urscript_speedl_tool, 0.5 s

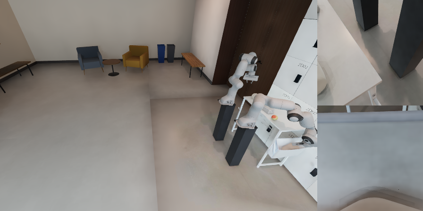R 1685 1400 1235, -13 78 61, 99 6 14, 6. L 1436 992 2135, -16 90 -40, -89 4 46, 39. Camera 1206, 0 56 83, 100 0 0

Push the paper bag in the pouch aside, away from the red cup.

speedl(in_tool([-0.002, 0.025, -0.001, 0.00, 0.00, 0.00]), a=5) # right
rq_move(231) # right
speedl(in_tool([0.000, 0.000, 0.000, 0.00, 0.00, 0.00]), a=5) # left
rq_move(123) # left
